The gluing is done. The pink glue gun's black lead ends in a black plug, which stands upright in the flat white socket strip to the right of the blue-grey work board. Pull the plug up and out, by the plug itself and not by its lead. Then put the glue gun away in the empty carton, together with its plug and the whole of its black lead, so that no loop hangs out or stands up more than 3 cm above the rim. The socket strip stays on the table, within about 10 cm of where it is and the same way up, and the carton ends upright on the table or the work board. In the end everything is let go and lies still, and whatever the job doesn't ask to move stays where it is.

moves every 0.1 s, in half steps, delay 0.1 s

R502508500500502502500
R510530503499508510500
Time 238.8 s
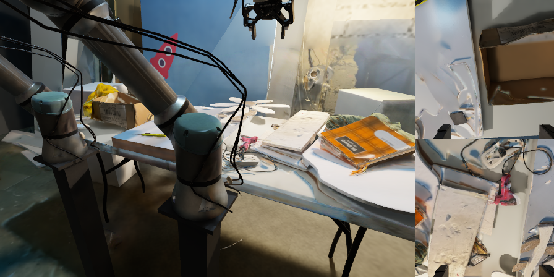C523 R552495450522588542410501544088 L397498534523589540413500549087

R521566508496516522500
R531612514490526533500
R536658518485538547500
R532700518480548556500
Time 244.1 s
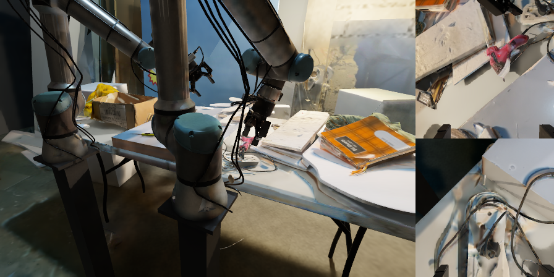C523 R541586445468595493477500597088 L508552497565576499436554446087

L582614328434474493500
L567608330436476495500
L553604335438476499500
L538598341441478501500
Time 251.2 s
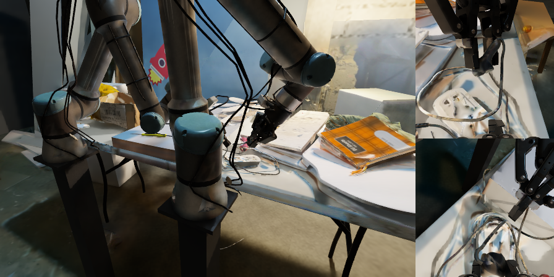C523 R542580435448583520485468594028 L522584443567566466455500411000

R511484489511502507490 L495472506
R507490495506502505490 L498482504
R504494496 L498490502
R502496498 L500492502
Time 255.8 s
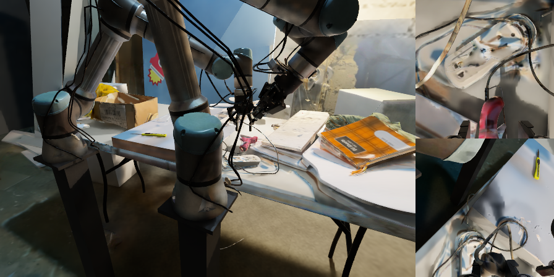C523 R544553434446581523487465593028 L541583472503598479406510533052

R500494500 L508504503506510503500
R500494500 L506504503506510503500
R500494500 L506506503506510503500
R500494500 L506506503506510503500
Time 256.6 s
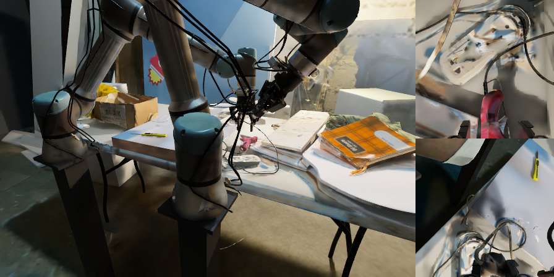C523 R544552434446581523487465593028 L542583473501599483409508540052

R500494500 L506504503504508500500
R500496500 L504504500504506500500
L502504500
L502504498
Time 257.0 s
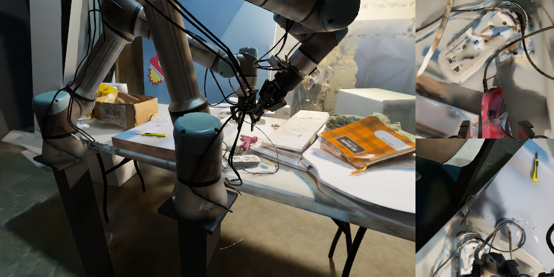C523 R544551434446581523487465593027 L543583473500599484410507543052

L500504498
L500504498
hold
hold
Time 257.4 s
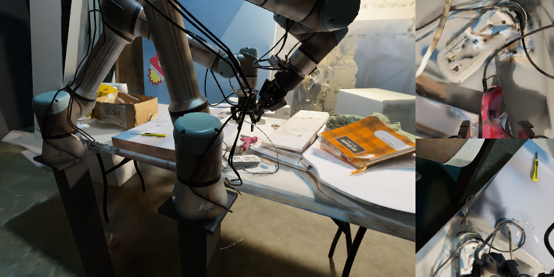C523 R544551434446581523487465593027 L543583473500599485410506544052

hold
hold
R500500500500500500478
R500500500500500500483
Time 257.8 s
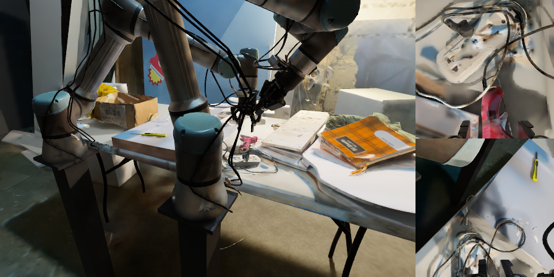C523 R544551434446581523487465593009 L543584473500599485410506544052

R500500500500500500488
R500500500500500500494
hold
hold
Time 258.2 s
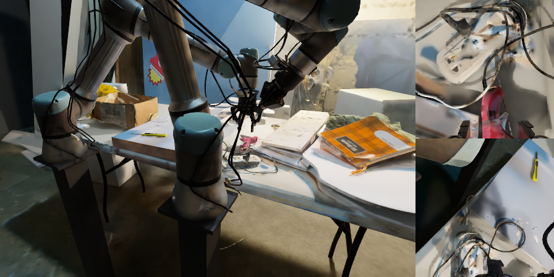C523 R544551434446581523487465593000 L543584473500599485410506544052

R500508500
R502532500499500494500
R504564502496500485500
R506600503493502477500
R506626503489504471500
R502642502488506464500
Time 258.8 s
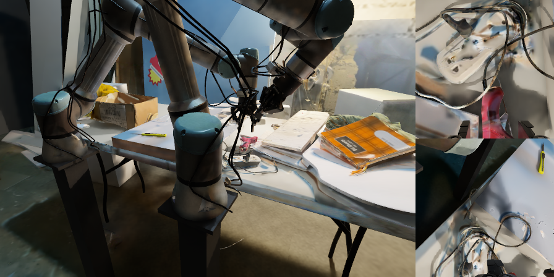C523 R544559434451585522485467593000 L543584473500599485410506544052

R498644502488506462500
R494636501490508463500
R492616499492506467500
R492586499495506475500
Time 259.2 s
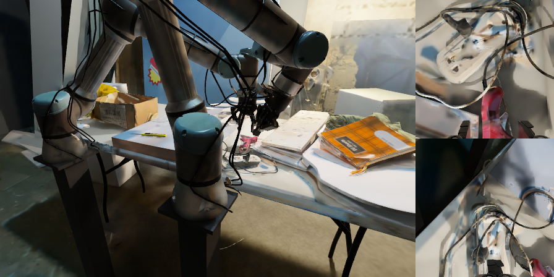C523 R544577434467593518483475595000 L543584473500599485410506544052

R492556499498504484500
R494532499499502490500
R496518500
R498508500
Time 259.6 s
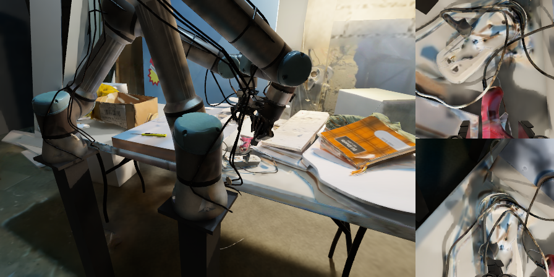C523 R543583434472594518483477596000 L543584473500599485410506544052

R498504500
hold
hold
hold
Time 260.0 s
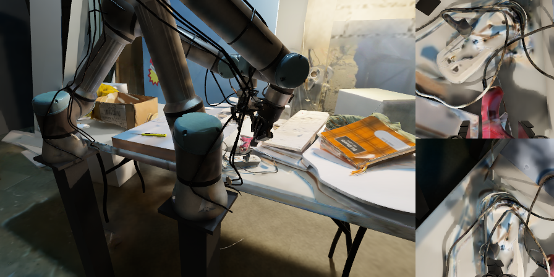C523 R543583434473595518483477596000 L543584473500599485410506544052

hold
hold
R498506502500500500540
R498512504500500500540
R496520504500500500540
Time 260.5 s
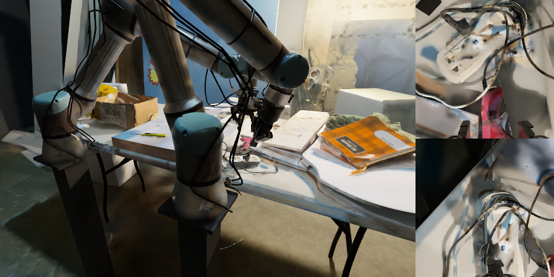C523 R543583434473595518483477596000 L543584473500599485410506544052

R493524505500500502540
R491528507500500502539
R491532507500500502523
R489536509500500500510
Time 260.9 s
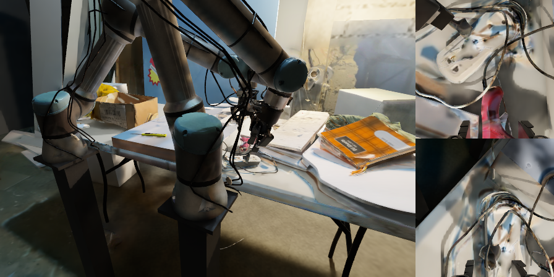C523 R542586435473595518483477596040 L543584473500599485410506544052

R489538509500500500510
R489540509
R487542509
R487542509
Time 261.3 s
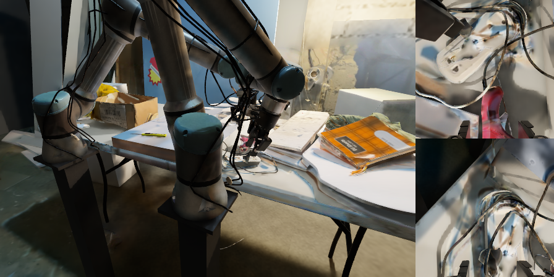C523 R541591436473595518483477596050 L543584473500599485410506544052

R487542509
R487542509
R487542509
R489542509
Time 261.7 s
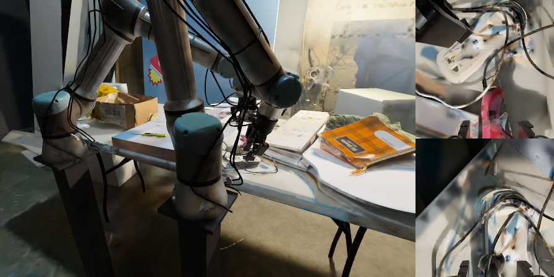C523 R540596437473595518483477596050 L543584473500599485410506544052

R489542507
R491532505500500500460
R494522503500500500460
R496512502500500500460
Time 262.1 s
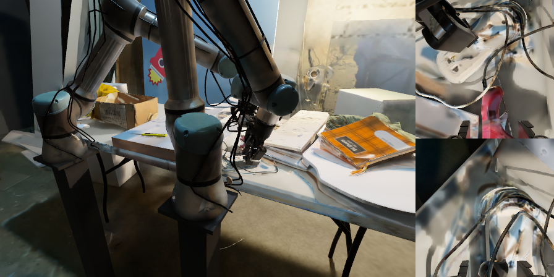C523 R538600438473595518483477596045 L543584473500599485410506544052

R498506502
R500504502500500500461
R500502502500500500470
R500502500500500500470
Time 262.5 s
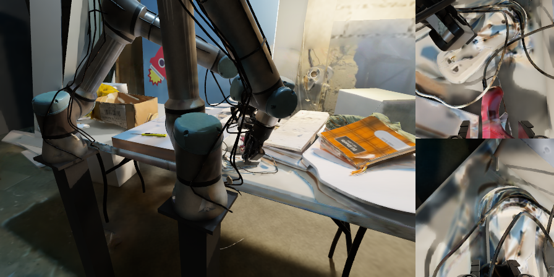C523 R538601438473595518483477596030 L543584473500599485410506544052

R500500500500500500470
R500490500
R500478500
R500468500
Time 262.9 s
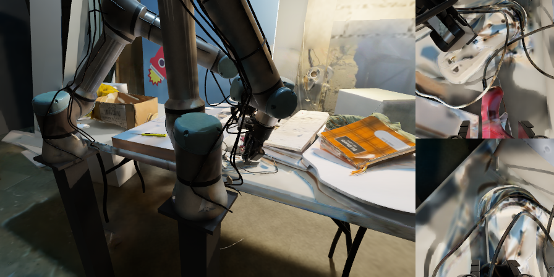C523 R538601438473595518483477596030 L543584473500599485410506544052

R502460500
R504456498502500502490
R506454497502500504490
R509454495503498508490
